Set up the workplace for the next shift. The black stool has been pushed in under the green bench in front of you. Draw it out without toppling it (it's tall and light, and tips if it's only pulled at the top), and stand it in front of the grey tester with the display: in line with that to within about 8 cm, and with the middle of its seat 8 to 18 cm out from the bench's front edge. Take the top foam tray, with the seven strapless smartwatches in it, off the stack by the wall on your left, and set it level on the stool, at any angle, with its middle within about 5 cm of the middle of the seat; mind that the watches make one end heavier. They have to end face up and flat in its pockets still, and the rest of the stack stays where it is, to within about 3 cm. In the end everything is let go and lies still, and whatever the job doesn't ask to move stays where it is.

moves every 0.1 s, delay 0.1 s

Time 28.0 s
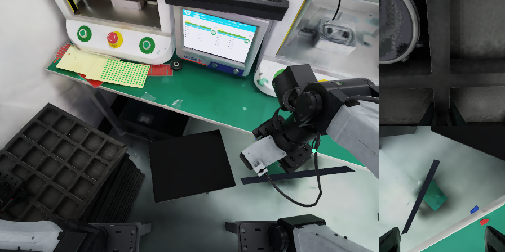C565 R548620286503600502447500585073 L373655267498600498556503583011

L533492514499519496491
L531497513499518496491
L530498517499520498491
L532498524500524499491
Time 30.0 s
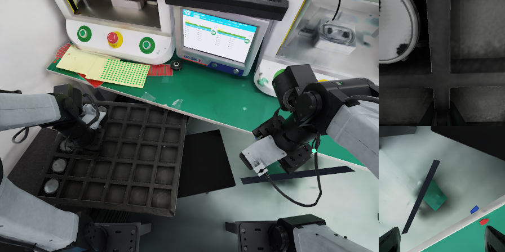C565 R548620286503600502447500585073 L422653301497600498599503485011

L547499496500508498491
L534499494500504498491
L533498493500503498491
L536497493500503498491
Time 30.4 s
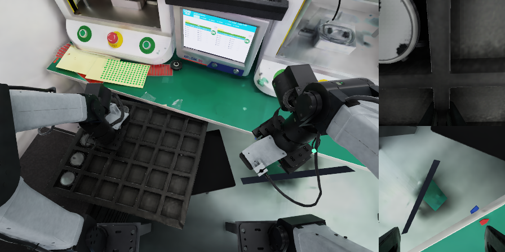C565 R548620286503600502447500585073 L437654302497600498596502472011

L542497491500503499491
L535497491500503498491
L534498489500501498491
L535498488500500498491
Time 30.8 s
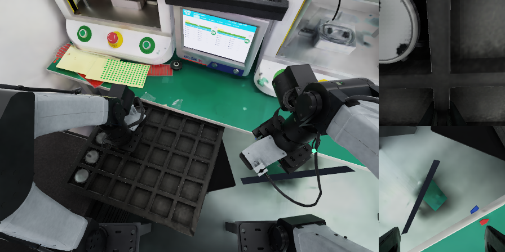C565 R548620286503600502447500585073 L448654301497600498594502465011

L540498487500500499491
L534498488
L532498489499500499491
L534498490
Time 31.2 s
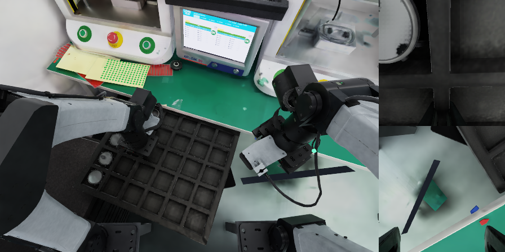C565 R548620286503600502447500585073 L460654298497600499592503461011

L539498491499499499491
L543500491499500499491
L537503491498499499491
L528505489497498500491
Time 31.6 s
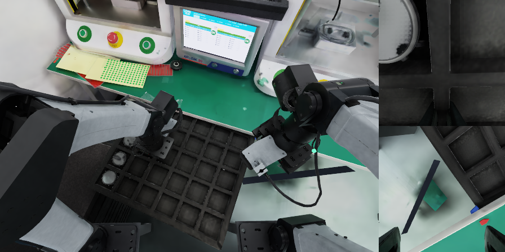C565 R548620286503600502447500585073 L474652296498600501591503458011

L519504490497497500491
L515505491497498500491
L513506492497498500491
L512507493497499501491
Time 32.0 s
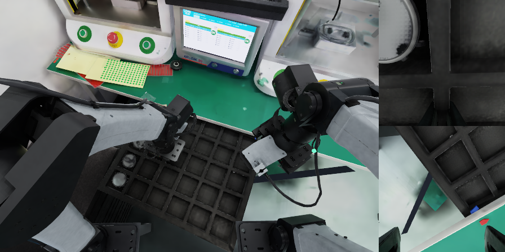C565 R548620286503600502447500585073 L479653295498600501591503458011

L511506493
L509505495
L507506495
L505508495
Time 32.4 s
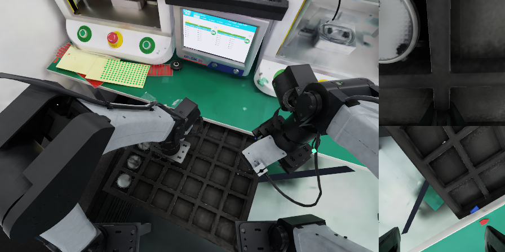C565 R548620286503600502447500585073 L483655294497600500591503458011

L504508495
L503508496
L502507497
L502505498
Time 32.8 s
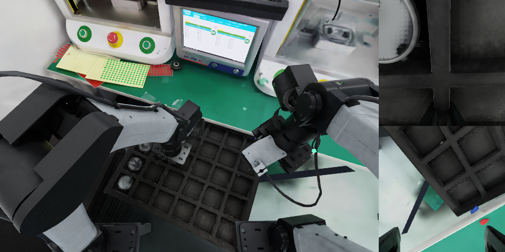C565 R548620286503600502447500585073 L483656293496600499591503458011

L502504498
L501504497
L501504497
L501504497
L501503497
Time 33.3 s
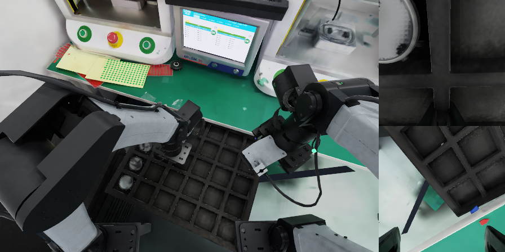C565 R548620286503600502447500585073 L483656293496600499591503459011

L501503497
L501503497
L501502497
L500502497
L500502497
L500502498
L500502498
L500502498
L500502498
L500502498500500500535
L500502498500500499535
L499502498499500500526
L495501498
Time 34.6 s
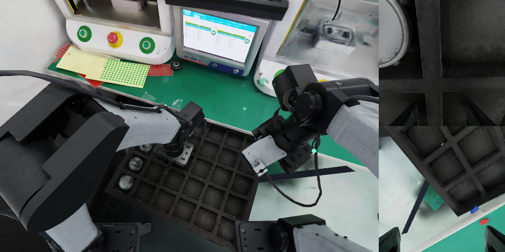C565 R548620286503600502447500585073 L485657294498600500591502459043

L494500497
L494500497
L495500497
L496500497
L497499498
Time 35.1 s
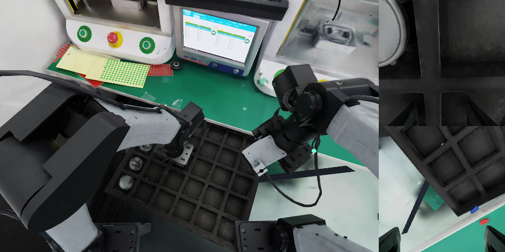C565 R548620286503600502447500585073 L485657293497600499591502459043

L497493499
L498486500
L498470501
L499453503
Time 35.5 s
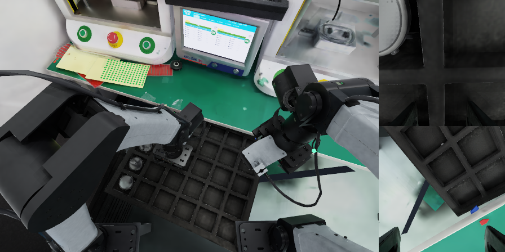C565 R548620286503600502447500585073 L483657291494600496591504459043

L499435505503500497500
L497426504504500497500
L494436499
L492449495
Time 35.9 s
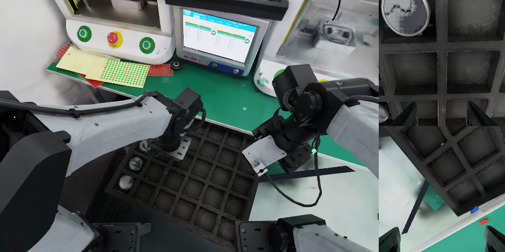C565 R548620286503600502447500585073 L483640293497600500591502459043

L493470495
L495483497
L498489500
L501490503
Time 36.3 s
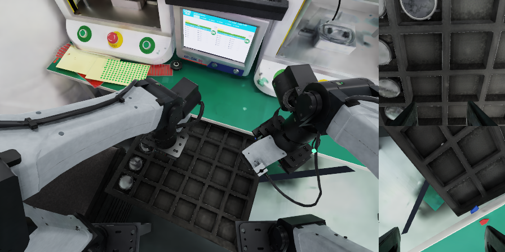C565 R548620286503600502447500585073 L480632290495600496591503459043

L503490505503501498500
L504490506503501498500
L504490506503501498500
L503492505503500498500
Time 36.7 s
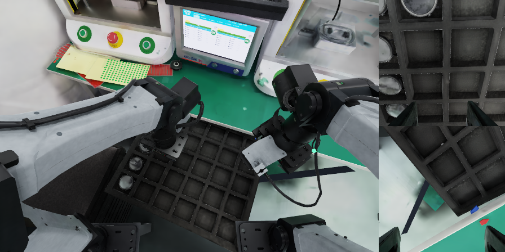C565 R548620286503600502447500585073 L481631291496600497591503458043

L501496503
hold
hold
hold
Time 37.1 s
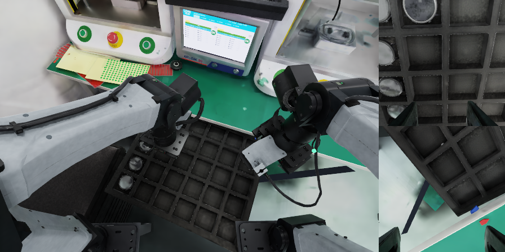C565 R548620286503600502447500585073 L481629292497600499591502459043

hold
hold
hold
hold
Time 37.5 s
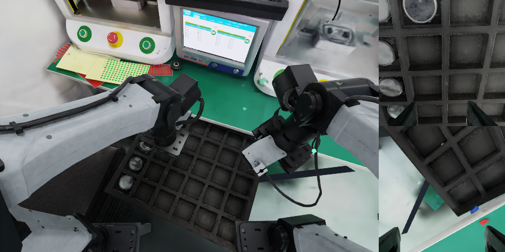C565 R548620286503600502447500585073 L481629292497600499591502459043

hold
hold
hold
hold
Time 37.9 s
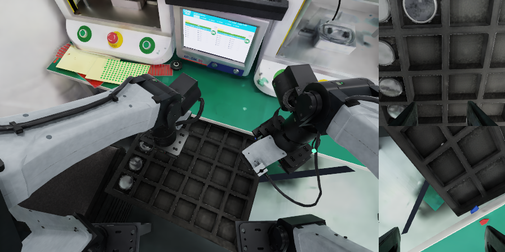C565 R548620286503600502447500585073 L481629292497600499591502459043

hold
hold
hold
hold
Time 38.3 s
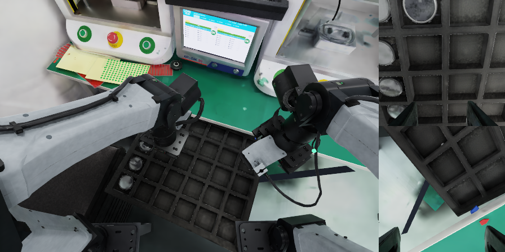C565 R548620286503600502447500585073 L481629292497600499591502459043

done
